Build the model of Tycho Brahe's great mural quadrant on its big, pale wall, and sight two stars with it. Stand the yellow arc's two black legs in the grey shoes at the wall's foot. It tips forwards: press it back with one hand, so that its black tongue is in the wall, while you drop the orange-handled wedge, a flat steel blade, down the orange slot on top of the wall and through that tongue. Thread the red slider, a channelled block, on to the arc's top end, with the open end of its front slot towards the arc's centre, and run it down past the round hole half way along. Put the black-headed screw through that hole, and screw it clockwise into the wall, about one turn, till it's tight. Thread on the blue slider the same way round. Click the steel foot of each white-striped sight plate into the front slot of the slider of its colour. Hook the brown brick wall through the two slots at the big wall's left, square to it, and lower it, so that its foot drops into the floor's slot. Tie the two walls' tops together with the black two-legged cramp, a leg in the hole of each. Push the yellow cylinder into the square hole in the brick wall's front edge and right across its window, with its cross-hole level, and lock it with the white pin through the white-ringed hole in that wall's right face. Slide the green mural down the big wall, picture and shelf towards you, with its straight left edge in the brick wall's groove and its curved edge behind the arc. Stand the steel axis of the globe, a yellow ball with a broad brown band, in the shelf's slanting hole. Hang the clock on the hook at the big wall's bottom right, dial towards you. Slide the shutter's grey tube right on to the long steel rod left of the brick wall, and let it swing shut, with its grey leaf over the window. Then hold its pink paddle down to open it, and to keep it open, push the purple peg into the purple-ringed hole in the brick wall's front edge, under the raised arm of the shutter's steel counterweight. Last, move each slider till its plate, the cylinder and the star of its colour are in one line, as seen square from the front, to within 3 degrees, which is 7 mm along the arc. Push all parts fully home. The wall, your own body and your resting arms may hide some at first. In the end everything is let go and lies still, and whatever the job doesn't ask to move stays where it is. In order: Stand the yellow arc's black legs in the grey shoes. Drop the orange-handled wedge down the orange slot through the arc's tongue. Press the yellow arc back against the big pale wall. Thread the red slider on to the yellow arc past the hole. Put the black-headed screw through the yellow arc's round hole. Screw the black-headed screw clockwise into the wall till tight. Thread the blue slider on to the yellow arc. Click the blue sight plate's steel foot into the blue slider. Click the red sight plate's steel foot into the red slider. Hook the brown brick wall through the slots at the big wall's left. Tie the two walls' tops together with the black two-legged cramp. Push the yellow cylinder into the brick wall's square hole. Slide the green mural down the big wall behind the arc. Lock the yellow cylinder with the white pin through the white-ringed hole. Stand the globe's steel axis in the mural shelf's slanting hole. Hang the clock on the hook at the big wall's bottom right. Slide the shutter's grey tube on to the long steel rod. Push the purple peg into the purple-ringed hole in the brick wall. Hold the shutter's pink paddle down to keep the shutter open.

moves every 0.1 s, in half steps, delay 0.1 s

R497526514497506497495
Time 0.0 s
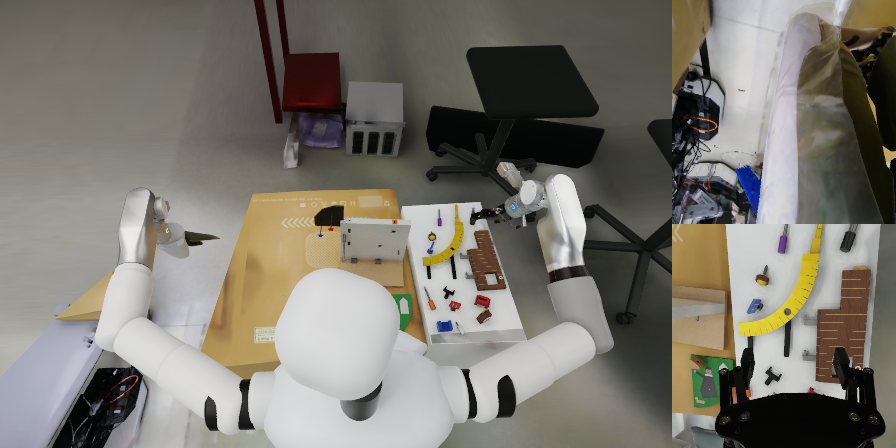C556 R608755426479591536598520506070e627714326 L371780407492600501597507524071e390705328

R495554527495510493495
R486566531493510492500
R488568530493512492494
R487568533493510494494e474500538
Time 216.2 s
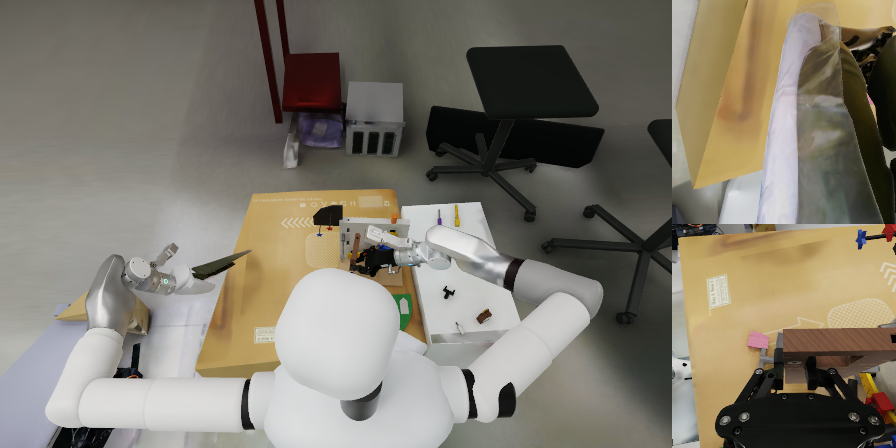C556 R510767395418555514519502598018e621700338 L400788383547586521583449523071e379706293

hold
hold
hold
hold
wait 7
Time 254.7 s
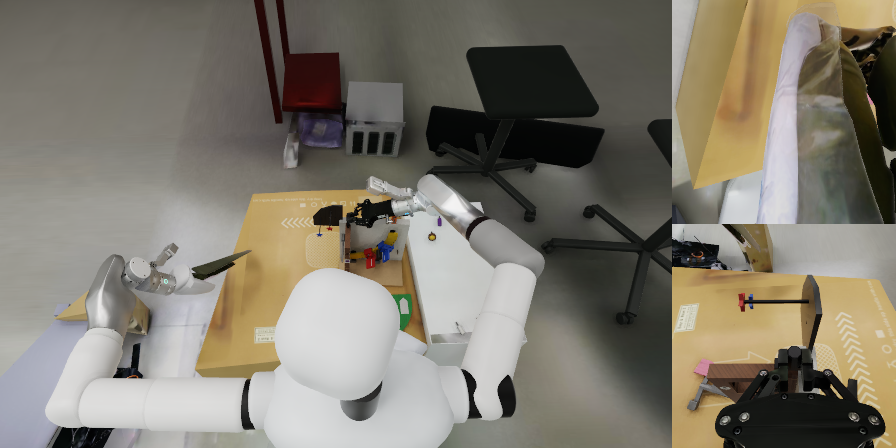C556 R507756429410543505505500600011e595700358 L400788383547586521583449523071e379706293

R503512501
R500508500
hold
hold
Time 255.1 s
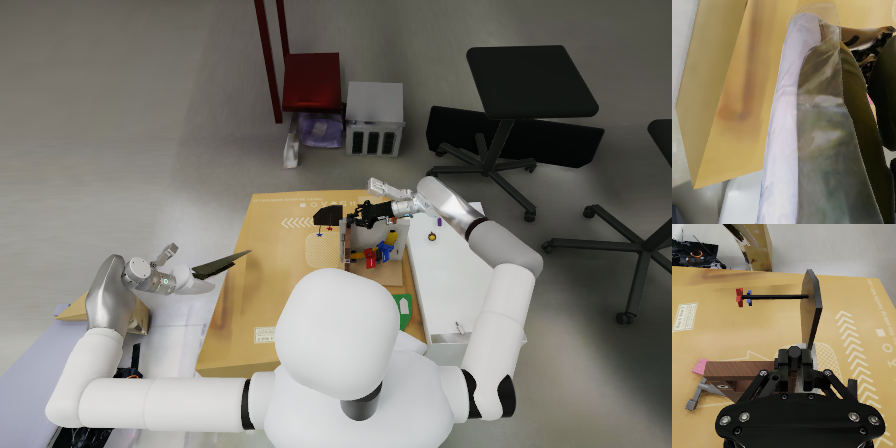C556 R507758429410543505505500600011e594701358 L400788383547586521583449523071e379706293

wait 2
R500502500
R500506500
R500510500
R500510500
R500506500
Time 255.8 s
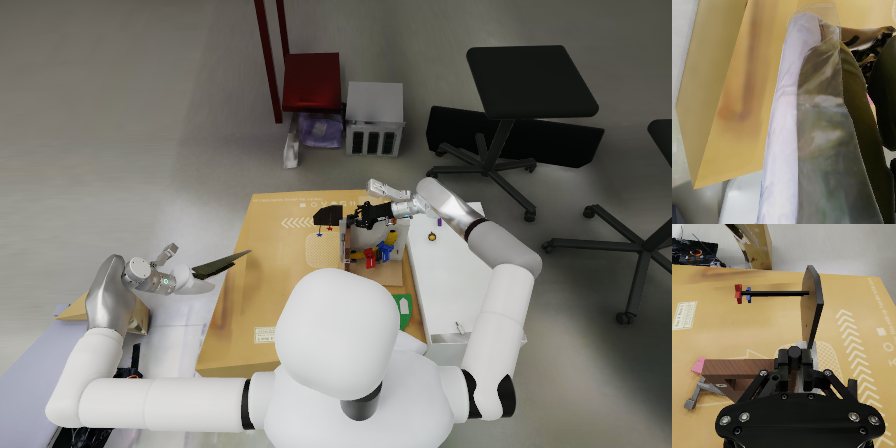C556 R507759429410543505505500600011e594701358 L400788383547586521583449523071e379706293

hold
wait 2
R500502500499500498515
R500502500499500498515
R500500500500500500512
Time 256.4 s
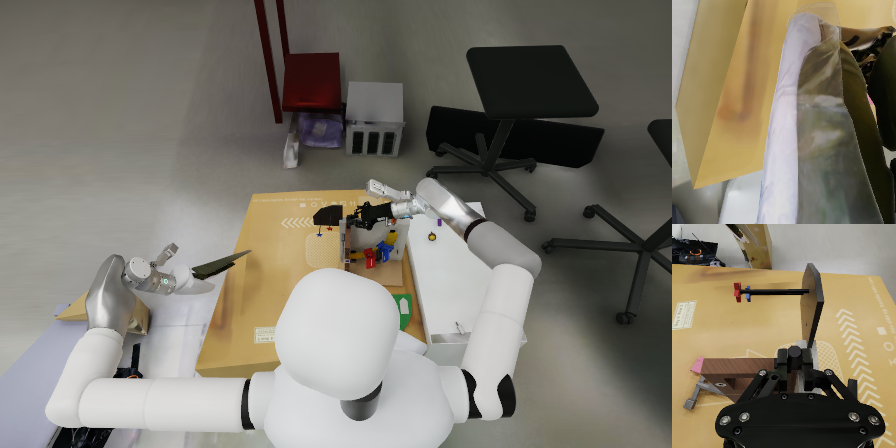C556 R507760429410544505505500600022e594702358 L400788383547586521583449523071e379706293

hold
hold
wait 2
R528486500
R553474499
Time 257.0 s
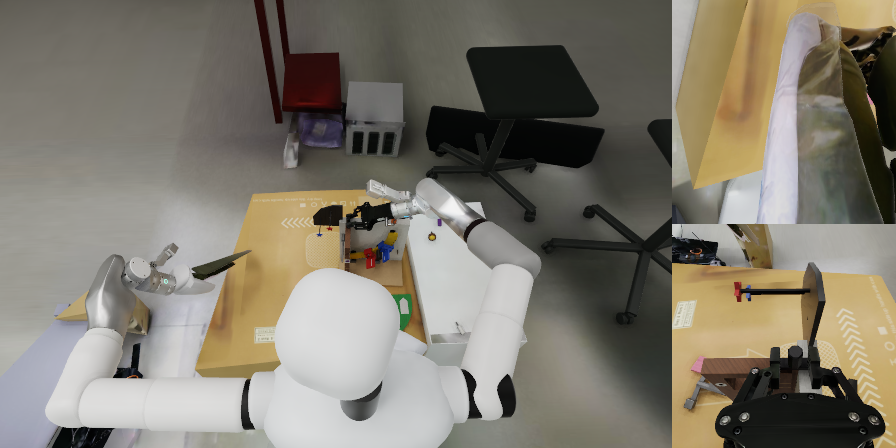C556 R508759428410543504504500600024e596701357 L400788383547586521583449523071e379706293

R569470513499510498500
R568476522497518497500
R569484530494526496500
R567490537493530494500
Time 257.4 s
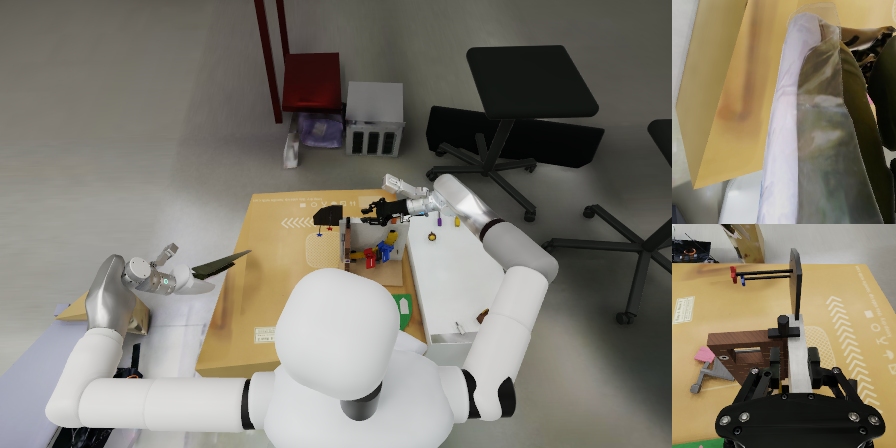C556 R521755433412545513516503599024e602697354 L400788383547586521583449523071e379706293

R545492524494520496500
R545490524494520496500
R557492532493528492500
R548490525494522496500
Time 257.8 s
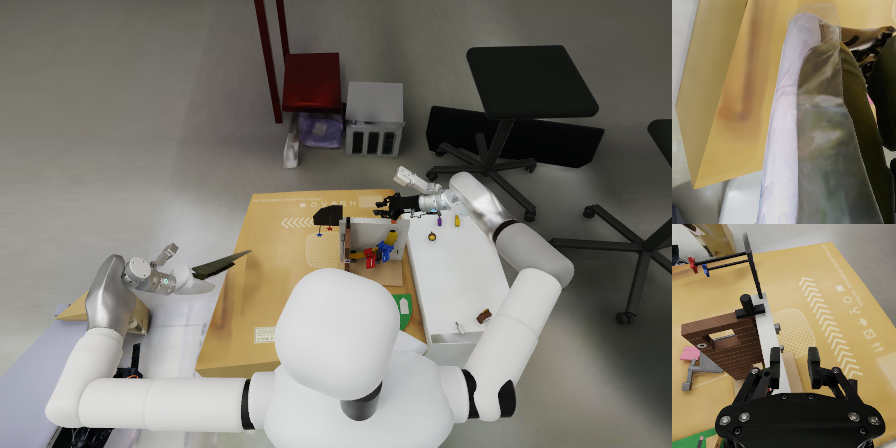C556 R532754439418550527534506594024e607694351 L400788383547586521583449523071e379706293

R545490524494520496500
R557496532493526494500
R548490527494522496500
R549496522494522496500
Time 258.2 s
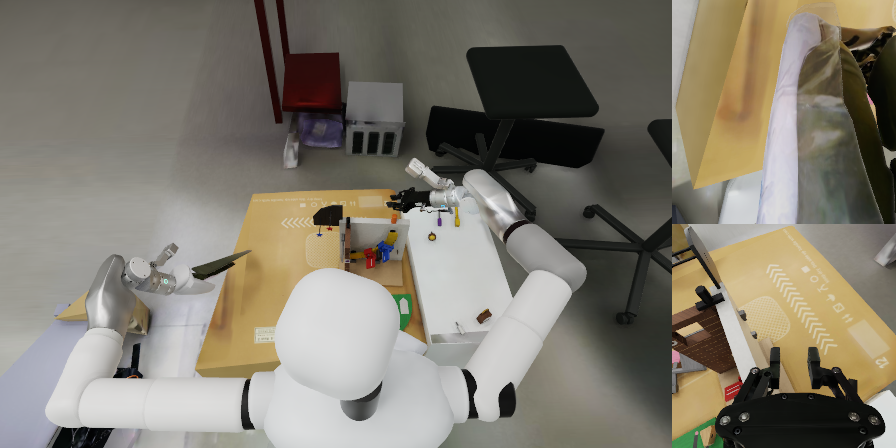C556 R542754444424554536549509587024e610691348 L400788383547586521583449523071e379706293

R558502530493528494500
R549502522494522496500
R546506519494522496500
R558512523491530493500
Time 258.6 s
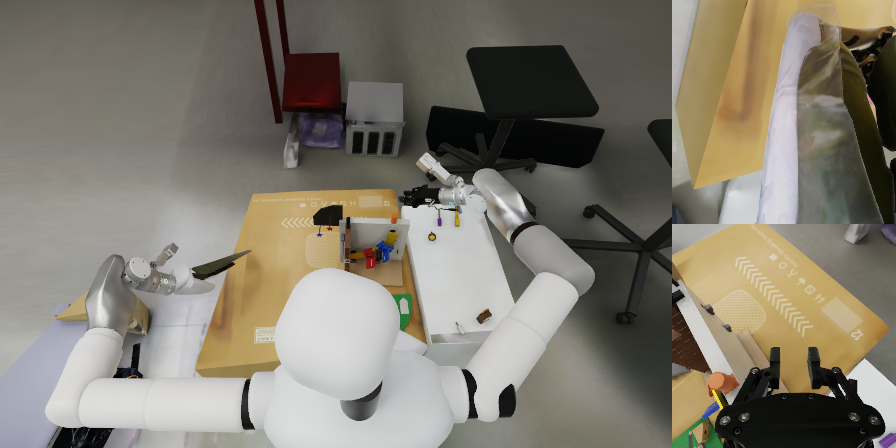C556 R552755449434559547564511576024e612690346 L400788383547586521583449523071e379706293

R544508514494522496500
R541512512494520496500
R553526516493526494500
R540518511494520496500
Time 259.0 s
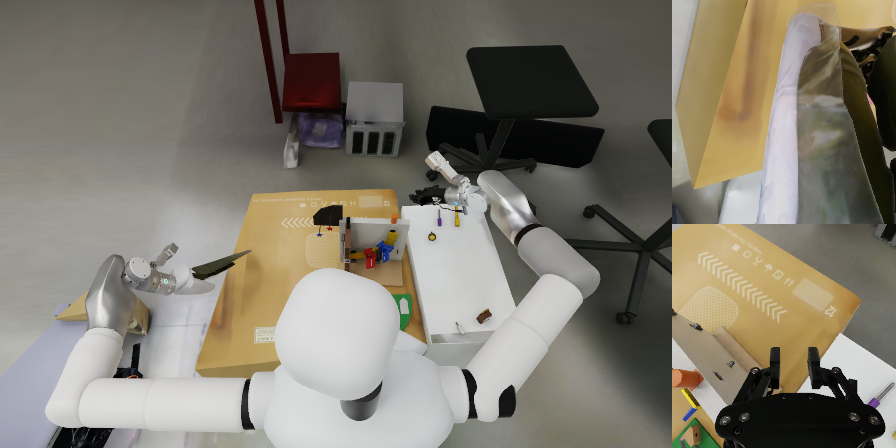C556 R563759453447564555577511562024e614689344 L400788383547586521583449523071e379706293

R539524507494518496500
R548534510494524496500e511516494
R540532504494520496500e511516494
R537536501495518498505
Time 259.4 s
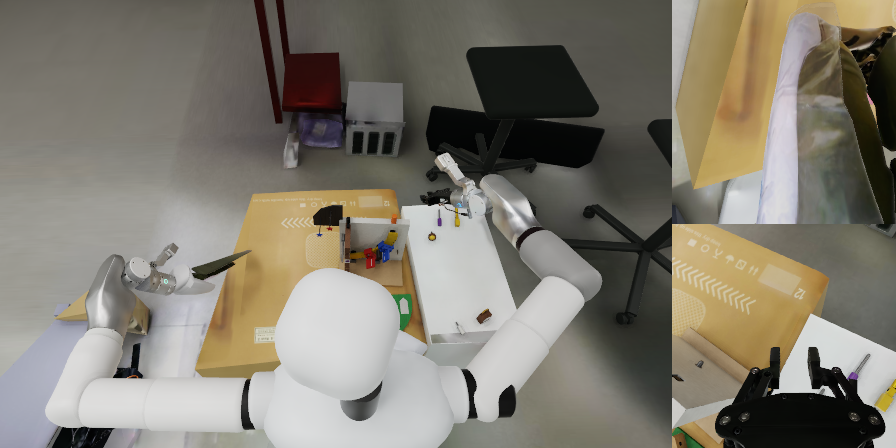C556 R571765455457568559586511550024e615691343 L400788383547586521583449523071e379706293

R543542505494522496505
R541544502494522496500
R540544500494522496500
R545550500492524496500
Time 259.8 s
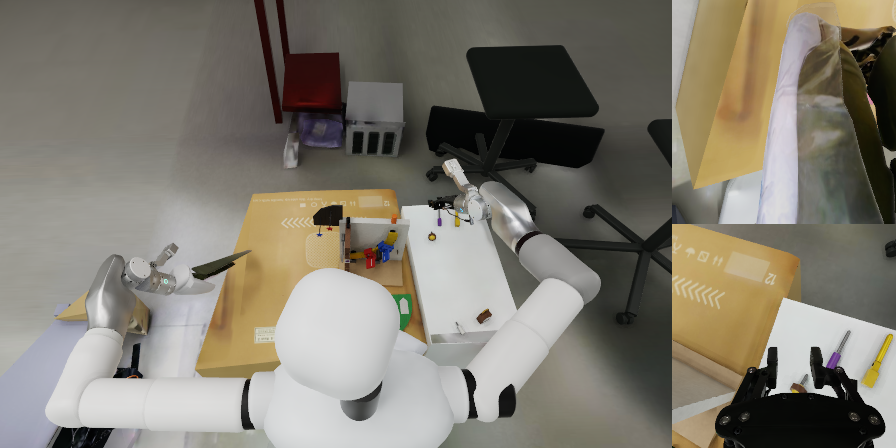C556 R580773456469571563593509535029e615693344 L400788383547586521583449523071e379706293

R542550499492520496500
R541548502493522494500
R546550504493524494500
R539550502494520496500
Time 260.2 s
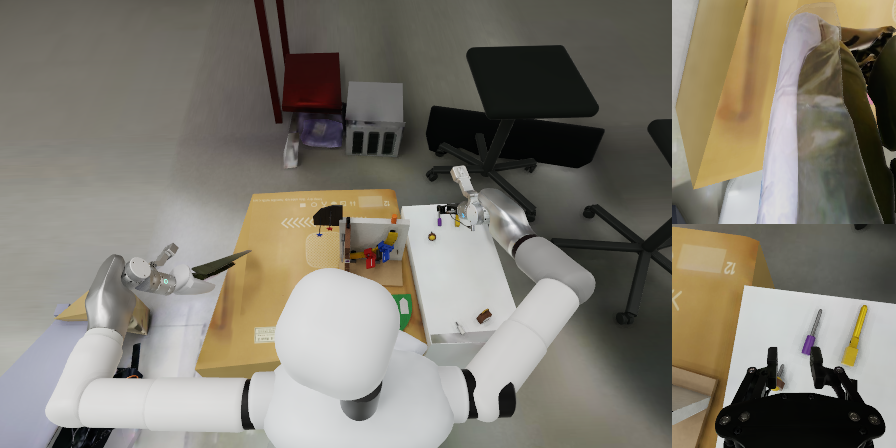C556 R590783457483575563598507518029e614697345 L400788383547586521583449523071e379706293

R544550503493522494505
R541550502493524494500
R535544502494520496500
R520528501496512500500
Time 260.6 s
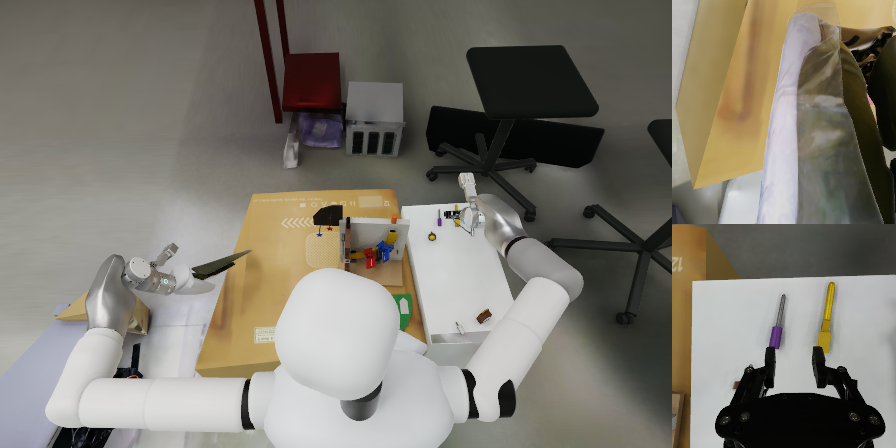C556 R599793457496579562600503502033e611700348 L400788383547586521583449523071e379706293

R516520503497510499500
R518520504497510497500
R516522503497510497500
R511518502497508499500
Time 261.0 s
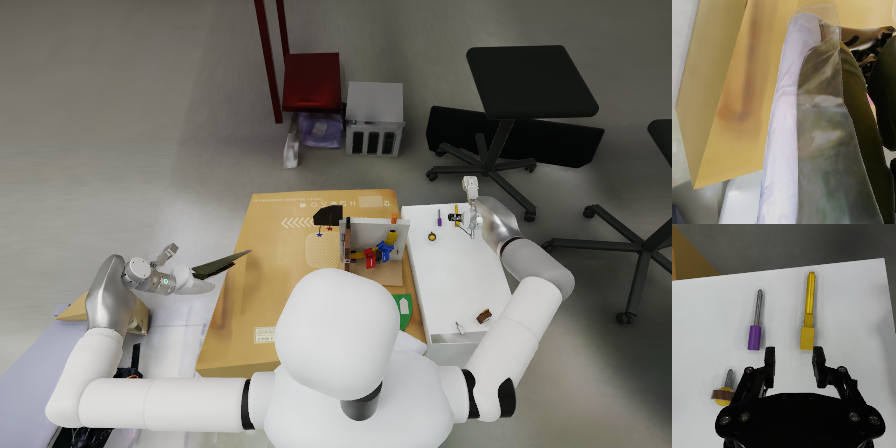C556 R604797458502580560600501495033e609703349 L400788383547586521583449523071e379706293

R507514502498506501500
R507510502500506500500
R507508502500506500500
R505510502498504501500
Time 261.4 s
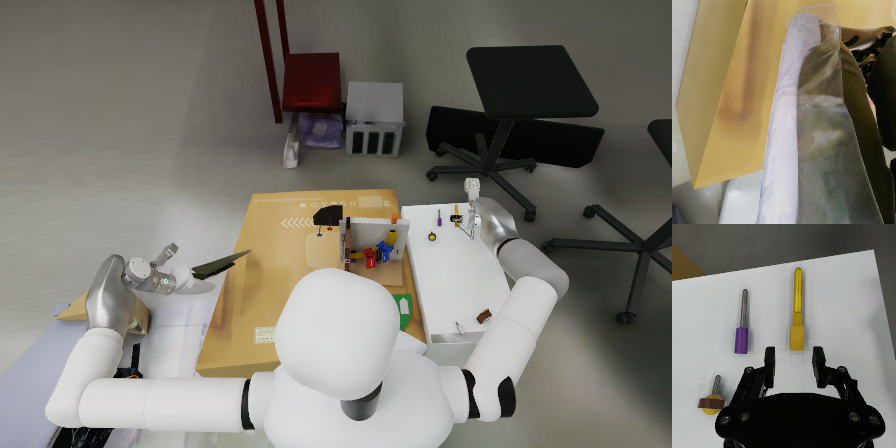C556 R606799458505580559600501490033e607705350 L400788383547586521583449523071e379706293

R505508502497504499500
R503508501499504498500
R501506502
hold
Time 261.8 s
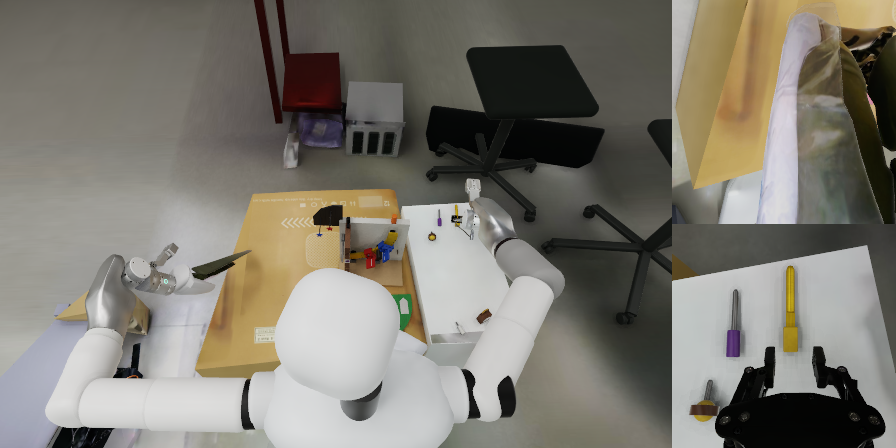C556 R607801458508581558599499488033e606706351 L400788383547586521583449523071e379706293

hold
R496498500
R496500500
hold
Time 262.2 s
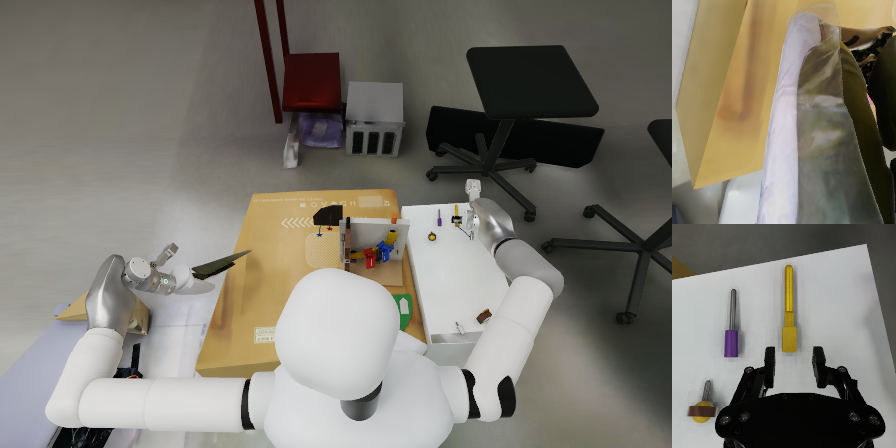C556 R607801458508581558599499488033e606707351 L400788383547586521583449523071e379706293

hold
hold
R499514509
R500528513
R497530510
